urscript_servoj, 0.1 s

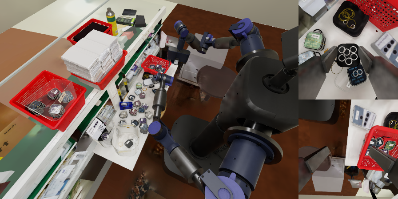R joints 129 -52 -98 -110 56 134 -54, 390 -388 145, 4 0 -100, 99 13 4, 89. L joints 25 109 -14 -44 -43 58 -31, 527 -211 57, 32 -40 -86, -77 -64 1, 44. Camera 235 488 1030, 21 -48 -85, -92 -40 0
servoj([2.2576, -0.9051, -1.7164, -1.9212, 0.9790, 2.3337, -0.9352]) # right
rq_move(2) # right
servoj([0.4376, 1.9085, -0.2465, -0.7621, -0.7547, 1.0113, -0.5399]) # left
rq_move(130) # left

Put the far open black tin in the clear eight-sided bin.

rq_move(1) # right
servoj([0.4165, 1.7733, -0.2802, -1.0057, -0.7809, 1.1983, -0.6279]) # left
rq_move(162) # left
